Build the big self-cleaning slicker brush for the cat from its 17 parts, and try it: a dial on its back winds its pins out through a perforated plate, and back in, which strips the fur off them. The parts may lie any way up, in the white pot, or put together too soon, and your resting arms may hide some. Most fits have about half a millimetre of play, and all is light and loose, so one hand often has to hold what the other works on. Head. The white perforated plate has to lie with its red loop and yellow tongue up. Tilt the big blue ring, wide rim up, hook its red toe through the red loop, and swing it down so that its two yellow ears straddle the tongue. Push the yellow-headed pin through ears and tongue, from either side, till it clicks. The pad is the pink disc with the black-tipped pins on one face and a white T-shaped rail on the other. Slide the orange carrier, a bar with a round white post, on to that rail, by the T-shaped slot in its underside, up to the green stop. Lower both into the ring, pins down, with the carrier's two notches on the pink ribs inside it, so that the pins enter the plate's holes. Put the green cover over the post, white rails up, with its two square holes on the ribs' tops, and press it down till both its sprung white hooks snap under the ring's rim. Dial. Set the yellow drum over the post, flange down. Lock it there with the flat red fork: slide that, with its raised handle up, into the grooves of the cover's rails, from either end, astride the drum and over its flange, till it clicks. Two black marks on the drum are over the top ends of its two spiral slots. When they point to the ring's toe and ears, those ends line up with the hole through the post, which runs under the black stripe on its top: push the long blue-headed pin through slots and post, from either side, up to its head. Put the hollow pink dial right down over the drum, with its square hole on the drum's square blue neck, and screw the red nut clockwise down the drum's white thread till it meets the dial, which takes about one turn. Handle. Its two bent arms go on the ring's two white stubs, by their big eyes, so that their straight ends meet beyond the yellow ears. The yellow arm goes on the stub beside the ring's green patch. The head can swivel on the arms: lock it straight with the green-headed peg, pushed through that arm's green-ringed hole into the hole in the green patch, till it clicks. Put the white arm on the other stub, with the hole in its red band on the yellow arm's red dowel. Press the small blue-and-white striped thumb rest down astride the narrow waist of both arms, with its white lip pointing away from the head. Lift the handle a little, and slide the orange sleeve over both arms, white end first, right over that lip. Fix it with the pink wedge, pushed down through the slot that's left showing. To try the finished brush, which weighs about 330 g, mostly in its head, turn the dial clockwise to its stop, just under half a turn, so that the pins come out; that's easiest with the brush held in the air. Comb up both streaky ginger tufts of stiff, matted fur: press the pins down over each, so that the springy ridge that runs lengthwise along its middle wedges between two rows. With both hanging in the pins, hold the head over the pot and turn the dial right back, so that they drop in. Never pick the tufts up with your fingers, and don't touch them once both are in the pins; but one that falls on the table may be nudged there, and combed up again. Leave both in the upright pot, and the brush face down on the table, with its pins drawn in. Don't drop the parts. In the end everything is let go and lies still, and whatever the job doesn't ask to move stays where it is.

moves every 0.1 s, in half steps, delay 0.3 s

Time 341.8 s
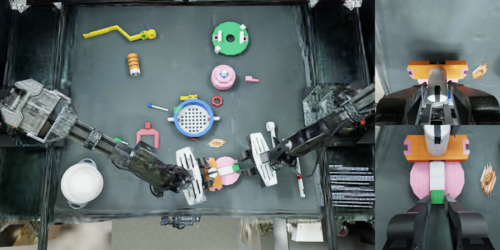C576 R541742274453588488476500597019 L522735269550586513527499404029

R510520507503498495490 L496518499
R510522507505498493490 L496520499
R511522505505498493490 L496520499
R511522505503500495490 L494520498
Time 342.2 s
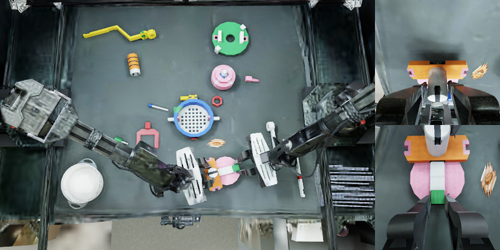C576 R541742274453588488476500597019 L522735269550586513527499404029

R510522507503500495490 L494518498
R511522505505498493490 L494518498
R509522504505498493490 L494518498
R510522507505500493490 L494520498
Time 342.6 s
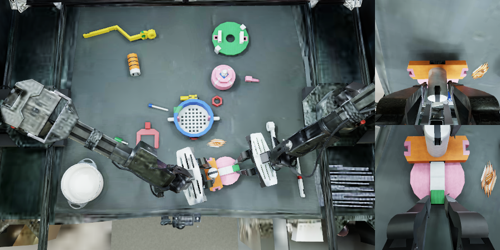C576 R541742274453588488476500597019 L522735269550585513527499404029

R511522505503500495490 L492520497
R511522505503500495490 L494518498
R510522507505500493490 L493520500
R510522507505498493490 L493520500
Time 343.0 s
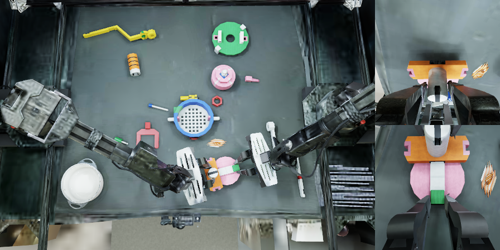C576 R541742274453588488476500597019 L522735269551585513527499404029

R510522507505498493490 L493520500
R510524507505500493490 L493518500
R510522507505500493490 L493520500
R510522507505500493490 L493516500
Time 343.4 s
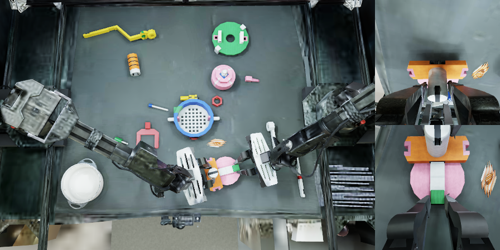C576 R541742274453588488475500597019 L522735269551585513527499404029

R510522507505500493490 L493514500
R511522505503500495490 L493510500
R511522505503500495490 L492508502
R508522506505498493490 L494510501
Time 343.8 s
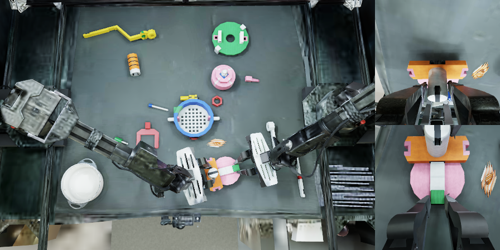C576 R541742274454588488476500597019 L522735269551585513527499404029

R510522507505498493490 L499508502
R510522507505500493490 L501508503
R509522504503500495490 L503508502
R511522505503500495490 L503508502
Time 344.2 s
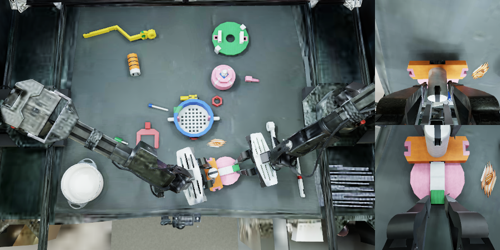C576 R541742274453588488475500597019 L522735269550585513527499404029

R508522506503500495490 L506508502
R510524507505498493490 L509510504
R511522505505498493490 L509508504
R512524508505500493490 L510508507
